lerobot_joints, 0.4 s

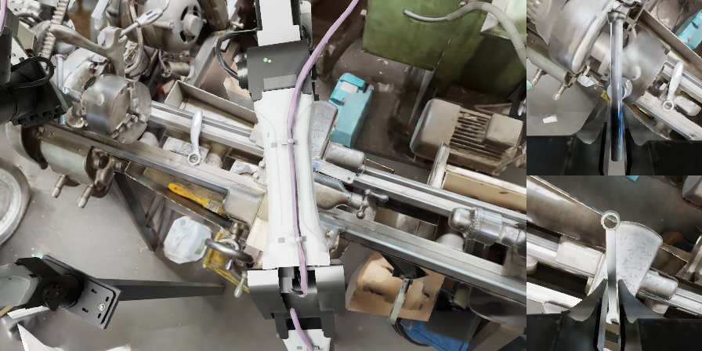R joints 25 137 143 -66 2 4, 493 -58 157, 47 18 -86, 35 -94 0, 10. L joints -10 80 87 -63 -28 -34, 325 287 256, 57 38 -73, 55 -84 0, 11. Camera 206 -220 748, 21 26 -94, 37 -92 -17
{"right_j1.pos": 24.6, "right_j2.pos": 136.5, "right_j3.pos": 143.4, "right_j4.pos": -66.5, "right_j5.pos": 1.9, "right_j6.pos": 3.5, "right_grip.pos": 12, "left_j1.pos": -9.9, "left_j2.pos": 80.1, "left_j3.pos": 87.2, "left_j4.pos": -62.5, "left_j5.pos": -28.0, "left_j6.pos": -34.2, "left_grip.pos": 12}

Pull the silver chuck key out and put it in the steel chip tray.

{"right_j1.pos": 24.5, "right_j2.pos": 134.0, "right_j3.pos": 143.2, "right_j4.pos": -63.9, "right_j5.pos": 2.3, "right_j6.pos": 3.7, "right_grip.pos": 0, "left_j1.pos": -4.5, "left_j2.pos": 70.7, "left_j3.pos": 83.7, "left_j4.pos": -66.6, "left_j5.pos": -26.4, "left_j6.pos": -29.9, "left_grip.pos": 0}
